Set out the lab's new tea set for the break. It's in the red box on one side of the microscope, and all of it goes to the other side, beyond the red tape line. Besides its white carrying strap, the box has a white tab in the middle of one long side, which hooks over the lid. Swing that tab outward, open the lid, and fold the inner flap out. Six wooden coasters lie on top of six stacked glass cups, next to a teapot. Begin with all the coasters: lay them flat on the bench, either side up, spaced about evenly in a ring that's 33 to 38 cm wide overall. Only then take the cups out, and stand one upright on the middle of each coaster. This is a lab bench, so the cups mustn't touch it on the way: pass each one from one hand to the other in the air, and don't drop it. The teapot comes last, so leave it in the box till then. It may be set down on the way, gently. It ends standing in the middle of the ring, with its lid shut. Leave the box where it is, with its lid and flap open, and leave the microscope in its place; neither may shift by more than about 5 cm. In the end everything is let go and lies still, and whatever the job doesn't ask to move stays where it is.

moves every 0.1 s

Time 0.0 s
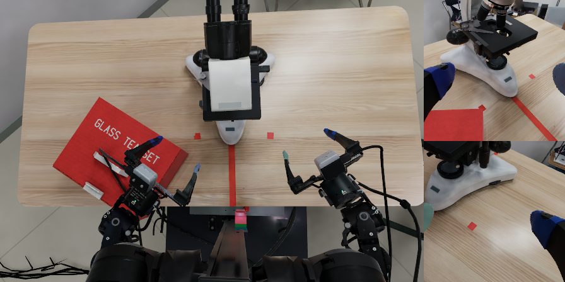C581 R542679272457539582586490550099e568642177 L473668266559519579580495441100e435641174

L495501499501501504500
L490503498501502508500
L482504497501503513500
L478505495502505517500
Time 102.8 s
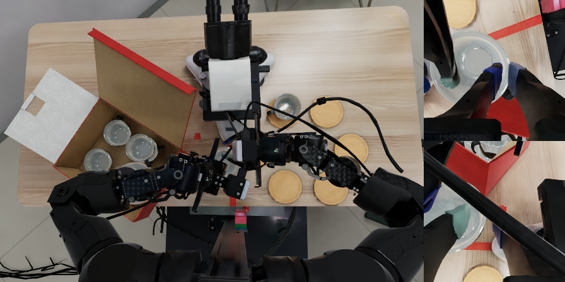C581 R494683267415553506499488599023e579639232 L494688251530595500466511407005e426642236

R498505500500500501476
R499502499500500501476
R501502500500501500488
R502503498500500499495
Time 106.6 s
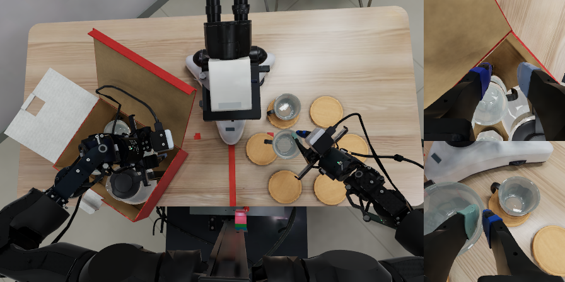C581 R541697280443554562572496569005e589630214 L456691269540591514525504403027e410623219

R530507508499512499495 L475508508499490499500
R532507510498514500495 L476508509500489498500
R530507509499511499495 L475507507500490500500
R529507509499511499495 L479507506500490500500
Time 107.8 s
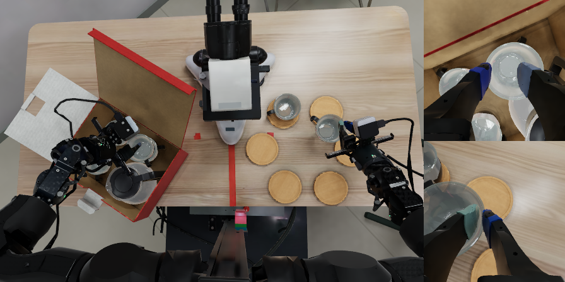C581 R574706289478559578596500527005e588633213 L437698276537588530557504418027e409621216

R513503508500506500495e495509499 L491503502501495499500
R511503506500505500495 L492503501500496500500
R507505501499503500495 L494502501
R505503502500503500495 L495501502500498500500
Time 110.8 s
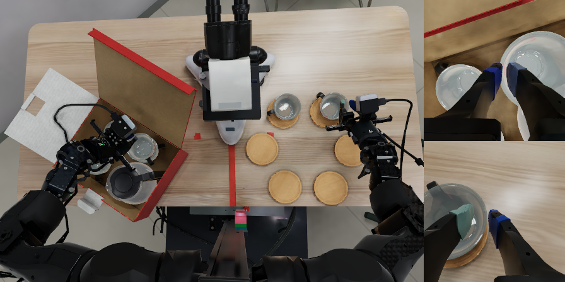C581 R579715305487558581599501515017e576646226 L433707279535587535564505424006e411628218

R500502498
R501502498 L499502499
R499491496500498499507 L500495498498501501496
R498480494500497499507 L501488498
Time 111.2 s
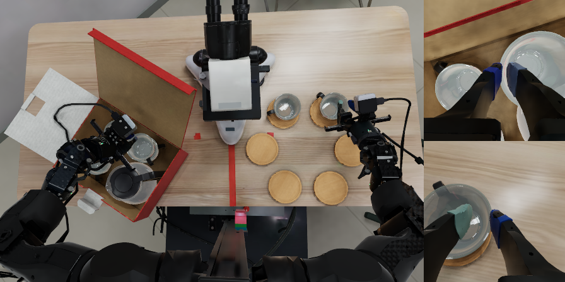C581 R578713304485559580598501517021e577645224 L434707278535588533564504423006e411627219

R493470491501495500500 L503482499497501501496
R489468487500493500500 L502478501497501501496
R489477490500494501500 L504481504499501499496
R484481489501493501500 L506481503498501499496
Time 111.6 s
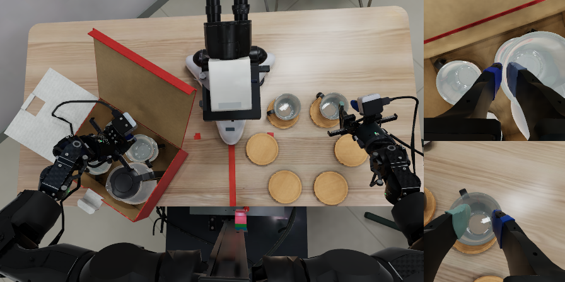C581 R574703300479558579597501526024e585637218 L434702276533591527563500422005e410624218

R477481485500491501500 L507481500495501501496
R475479484500490501500 L509478502496502501496
R473481484501490500500 L513477502495503501496
R471484483500489500500 L514477500494503502496
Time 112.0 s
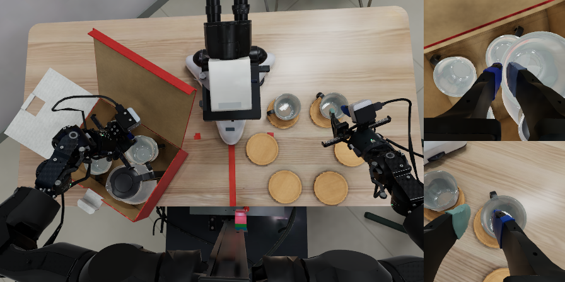C581 R565695294468557575592501538024e589630214 L437696275529594516561494421005e410623219

R469484481500488501500 L517477501495503501496
R481490488500493500500 L513484502
R480492487500493500500e502495494 L515486501499502500496
R474490484500490500500 L521485498497502502496
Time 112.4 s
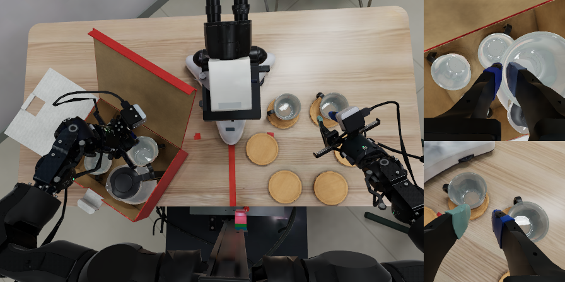C581 R555691289459557571587501549024e591626213 L441690273525596508560491420005e410622221

R468486482501488501500 L527481498496503501496
R480490488501492500500 L520486500498503499496
R480491487500492500500 L520488499502502500496
R475490485500490500500 L525488495503502501496
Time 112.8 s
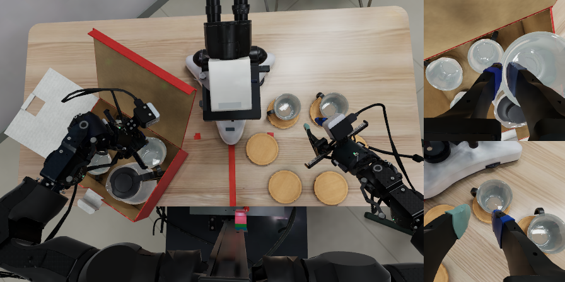C581 R546686284450556566580501560024e592623212 L448686272523597505558491419005e411623223

R468487482500488501500 L534486493504504500496
R479493487500492500500 L523490496503503500496
R480493486500492500500 L523492496505502499496
R474492483500490500500 L526493495508501499496
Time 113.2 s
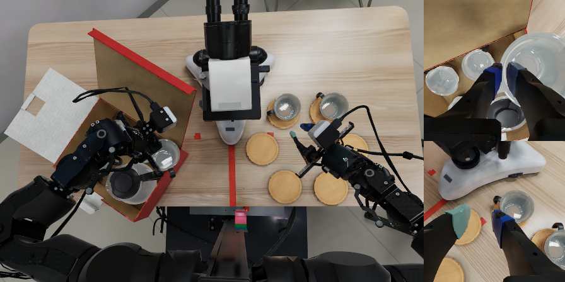C581 R536683278442555560572501570024e592622211 L457683271521597511557497418005e411624224

R468488480500488500500 L535493491509503497496
R479492487500492500500 L524495493506503497496
R479492487500492500500 L524496495505503496496
R474491484500489500500 L528497498508502497496
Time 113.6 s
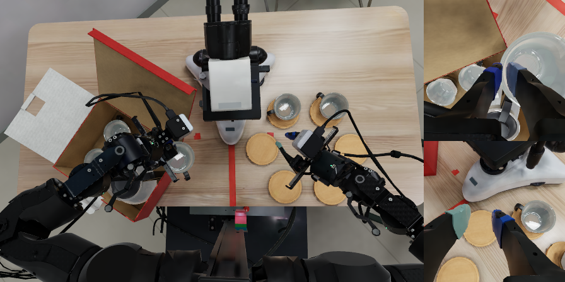C581 R527680272435556551562501578024e592621212 L466681269522595520555504417005e412626225

R466487481501487501500 L537497495509503495496
R479491489501492501500 L525497494505502496496
R477492487500493502500 L523498497504502495496
R472493483501491500500 L527500500505502495496
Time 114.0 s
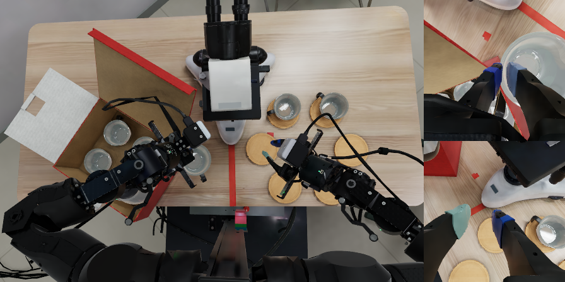C581 R518677266429556543552500585024e592623212 L476681268527592527554509416005e415631228

R464490479501488501500 L535500499505503494496
R477493487501492501500 L524499497503502496496
R481496488501494501500 L520499499501502496496
R482500485500494499500 L520500501501501496496
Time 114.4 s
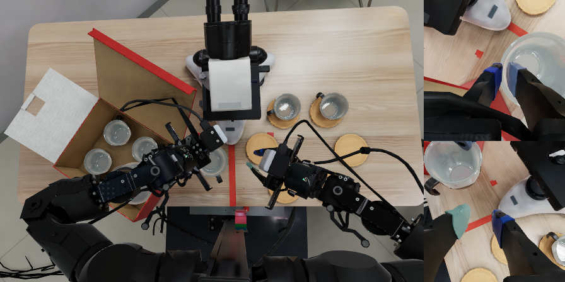C581 R509676260425557535542499591024e591627213 L486682268532590529552509415005e419636232

R479498483500494501500 L521500501501502496496e513516504
R484498488501496500500e494513497 L516500501501501497496e510513502
R487499490501497500500e495512497 L514499502501501497496
R491498494 L508499502
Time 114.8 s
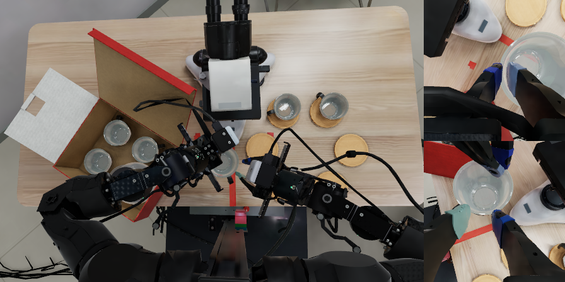C581 R504676256424557531537498593024e589631212 L492683267535589529551508414005e423640233

R493499495500498501500 L506499502
R494500494 L507499503
R493501494500498500500 L509498502
R493501492 L508498502
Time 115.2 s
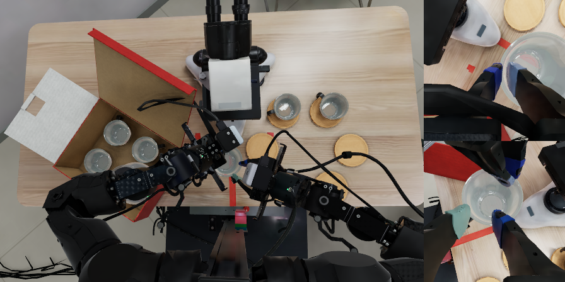C581 R502676254423557530535497594024e588633213 L494683268535589529551508414005e425642235

R492501493500498500500 L508498502501500498496
R492501493 L508499502
R495500495 L505499502
R497499497 L503498502
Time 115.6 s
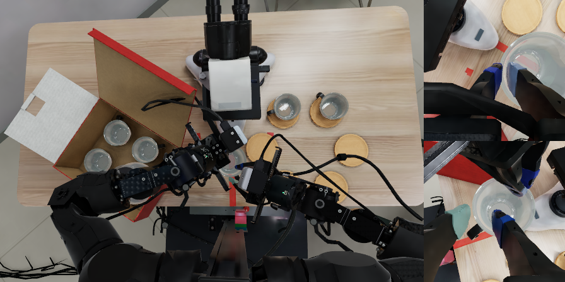C581 R500676253423557529534497594024e587634212 L496683268536589529551507414005e426643235

R498499498 L502498502
R499499499 L502497502
L502497502
L501497502
L501498501
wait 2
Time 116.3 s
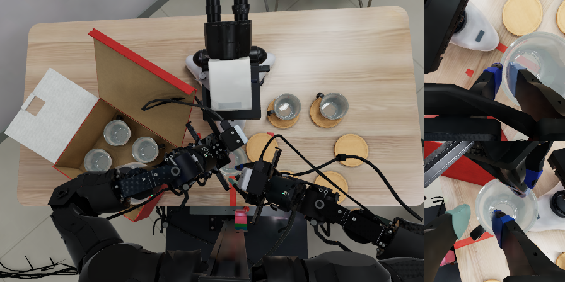C581 R500676252423557529533497594024e587635212 L496683268536588529551508414005e426642236

hold
R495504501
R491508501
R491510501
R494509502
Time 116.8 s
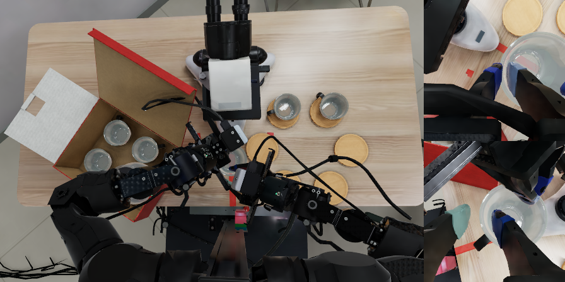C581 R496678252422556528533498594024e585638213 L496683268536588530551508414005e426642236

R496508502
R497508503
R498509503
R497508503
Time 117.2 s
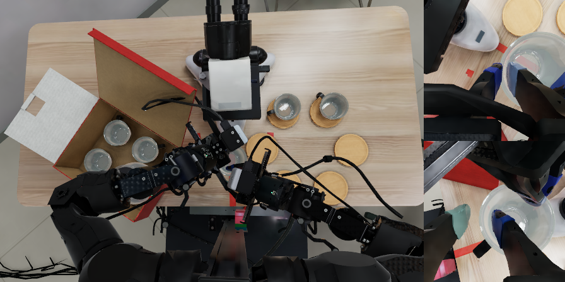C581 R495681252423556529534498594024e583641213 L496683268536588530551508414005e426642236

R498506502
R499504501500500499476
R501503501500500499476
R500501501500499499488
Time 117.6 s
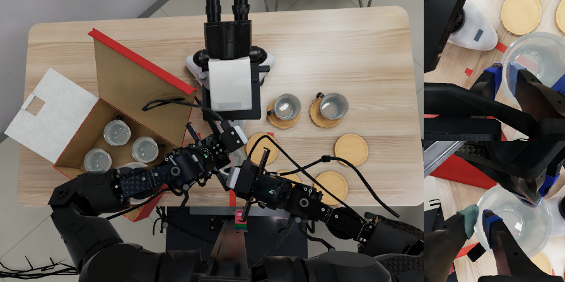C581 R495682253423557530535498594006e582642213 L496683268536589529551507414005e426642236

R500501499500499500495
R500501499500499500495
R500501499500499500495
hold
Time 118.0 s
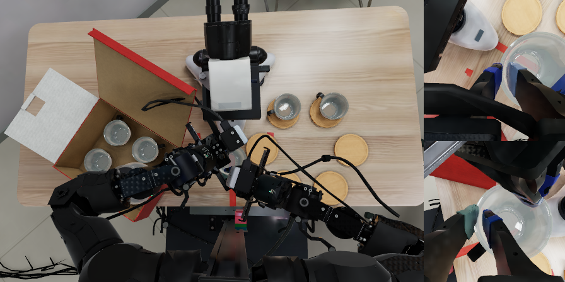C581 R495682253423557530534497594006e582642213 L496683268536589529551507414005e426642236

hold
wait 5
L501500500500501499514
L501500500500501499514
L500501500500500500510
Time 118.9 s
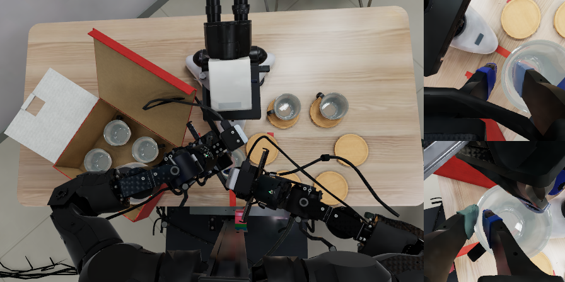C581 R494682252423557528532498595006e582642213 L497683268538588530551507414017e426642235

R500498503 L498502499
R501499503 L498502499
R501499503 L498502499
R500499502 L499502499
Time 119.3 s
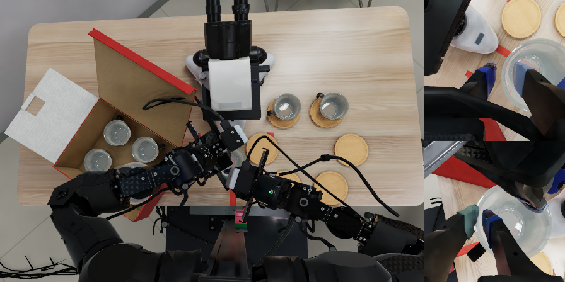C581 R494682252423557528533498594006e582642213 L497683268538588530551507414018e426642235

L495492497
L491483496
R506504502 L485480497500499500500
R511508502 L481483497
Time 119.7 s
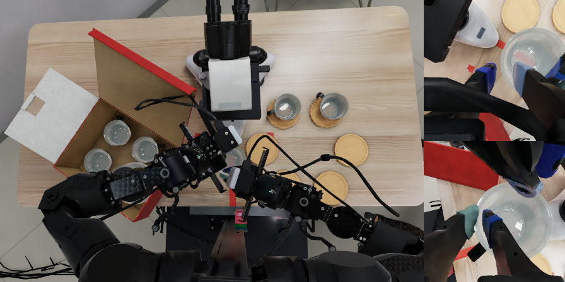C581 R495682253422555529533498594006e583642213 L493677267537588529551506414018e423639234

R517514502499500498495 L472492499498495501500
R519515503 L465500500496492500500
R514510504 L473503501497494500500
R514511503499501498495 L474509500496493502508
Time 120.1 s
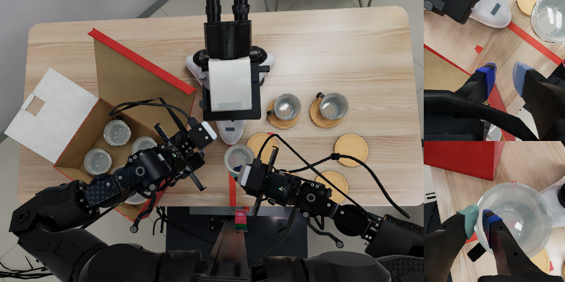C581 R500687254423557529533498594006e585639213 L481677267534589529558504419019e415633227

R516512504 L473515501494491501508
R520515504498501499495 L464520502493489503500
R515511503 L476513502496493502500
R514511503 L478514502495493502500
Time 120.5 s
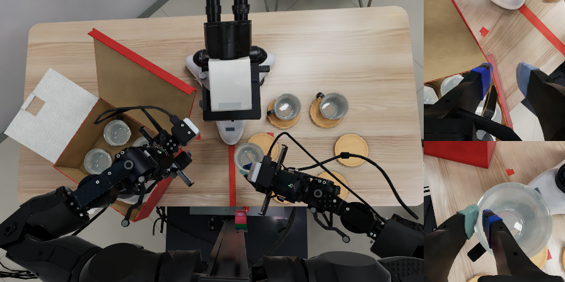C581 R506691256424558528534499594006e586637212 L472683267529592526567499426025e413629222

R515511504499500499495 L475518503494491502500
R521516505499500497495 L466522504493489504500
R515510504 L478514502495493503500
R514510504 L478515502496493502500
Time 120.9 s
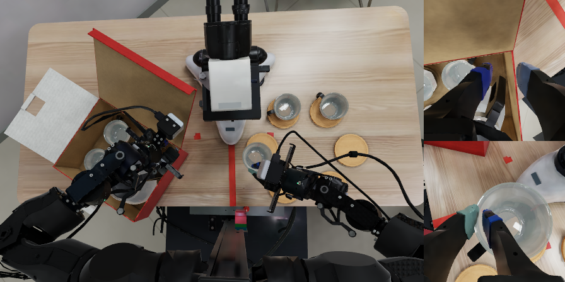C581 R511696256424559527534500594006e586636212 L462689269524595522575497434025e412628221

R516511505499500499495 L474519503496491502500
R521516506499501497495 L465523504495489504500
R515510506 L478515503497493502500
R514509505 L478514503499493501500
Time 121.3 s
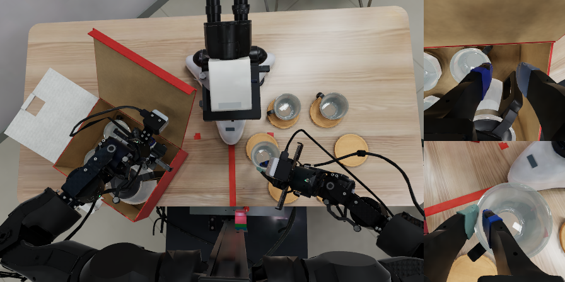C581 R517701258425560527535501594006e586636212 L453696271519596522582497443025e411628219

R515510506500500499495 L473518504501491500500
R520514507 L464522504500488501500
R513509504 L476515500499492501500
R510507503499500499495 L479513501501492500500
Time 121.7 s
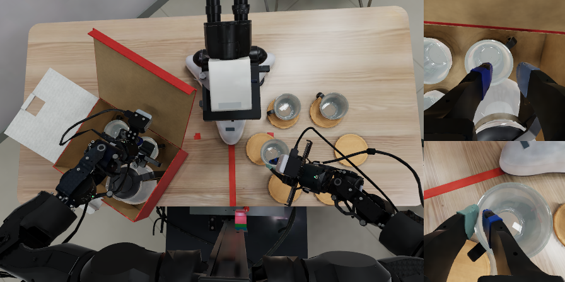C581 R523705260426562528536501593005e586636213 L443702273516595525588498453025e411628218

R507506503 L480513503502492499500
R509507504 L476515502501491500500
R506505503 L481512502502493499500e501505494
R503504502500500499495 L485509501501495499500
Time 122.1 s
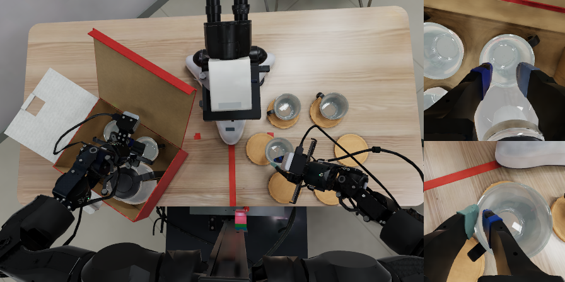C581 R527707261427563528536500593005e586636213 L435707273514595529592498462025e411628216

R501502501 L491505501501496500500
R501502501 L496505501501497499500
R502503501 L496506500
R503504501 L493506501500497500500
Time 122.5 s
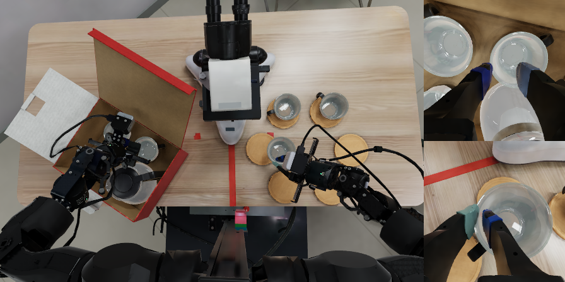C581 R528708262428563528536500593005e586637214 L432709274513594530594499465025e411629215

R502503501 L495505501500497499500
R502503501 L496505501500497499500
R502503501 L494505501500497499500
R501502500 L497503501
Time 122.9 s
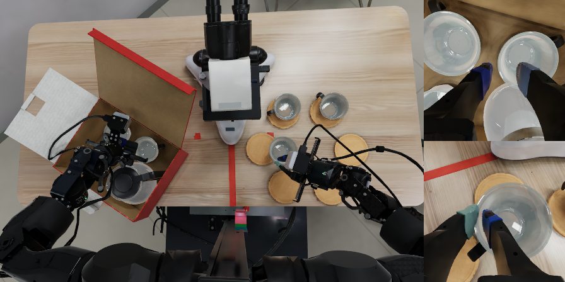C581 R530709262428563528536500593005e586637214 L429710274512594531595498468025e411630215

hold
R498500500 L502501500
R498500500 L502501500
L502501500
hold
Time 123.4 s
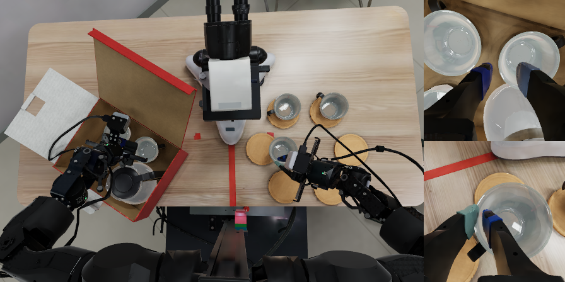C581 R529709262428563528536500593005e585638214 L429710274512594531595498469025e412630216

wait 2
R490503503 L501507501501500499500
R480506505 L502514502502500498500
R473510507499500500495 L501518500
R472513508 L499517499
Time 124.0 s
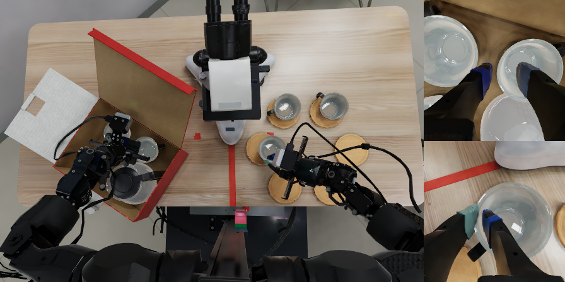C581 R521712264427563526535501594005e582642216 L430715276515593534595496469025e413633216

R482514507 L499515499
R491514504 L499512499
R499509502500501499514 L499507500500500500475
R500503501500501500513 L499502500500500501475
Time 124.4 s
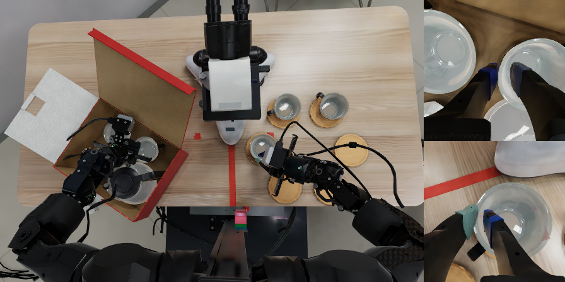C581 R517716265427563527535501593012e578646217 L430719275515593533595496469009e414636217

R502502500500501499509 L499500500500500501488
R501502499 L500500500500500500495
R501502499
R501502499
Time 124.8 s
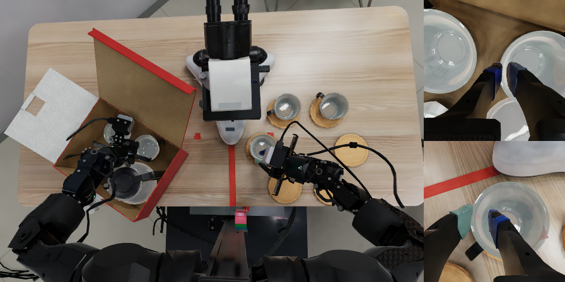C581 R517716265427563528536501593017e578646217 L430719275515593533595496469006e414636217

R501495498500499500508 L500491501500501500496
R501488496500498500508 L499483501499502500496
R501482496 L499478502499503500496
R504482496500498499500 L496475505499503501496
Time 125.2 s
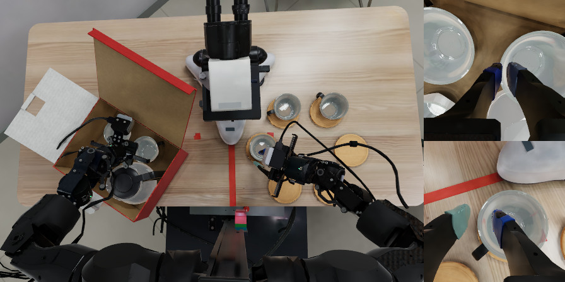C581 R516711264427563526534501594024e580644217 L430715274515594530594495467006e413633217

R501476494500496499500 L499473505498503500496
R500471492501495499500 L499472504498503499496
R499468490501494499500 L504463501494506499496
R498468488501494499500 L508456499490508500496
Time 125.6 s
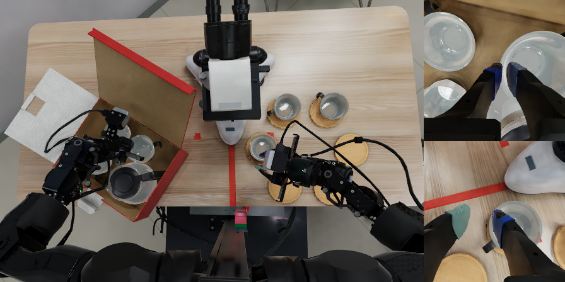C581 R516700261426564521527500596024e585638216 L431703273517597519592491462006e411628217

R496468488501493499500 L520454500490510499496
R495468488501493499500 L527456499488511499496
R494474491501493499500 L532467497492512499496e505509510
R495479493501494499500 L535475499499511498496e505510508
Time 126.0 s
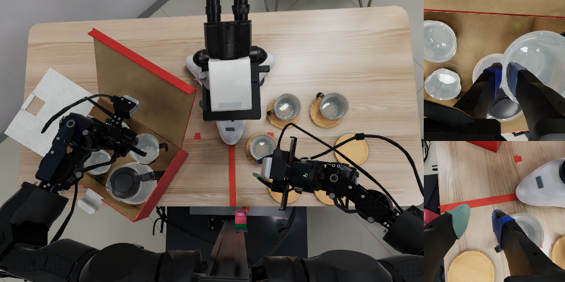C581 R514690256425565514518500598024e588632215 L441688272520598503585485450006e411627221

R496482495501495499500 L536481494499510498496
R498487497502497499500 L523487495499506499496
R496488497502497499500e503491505 L525491496504506499496
R495486496501496499500e503491506 L530492493508507499496
